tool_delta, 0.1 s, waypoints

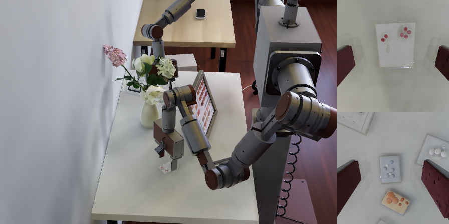R -21 1244 1827, 11 95 -30, -93 -1 -36, 62. L -2 1249 1370, -1 100 -1, -54 0 84, 81. Camera 1289, 0 59 81, 100 0 0

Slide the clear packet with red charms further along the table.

R503499501500500500499 L499502516500500501490
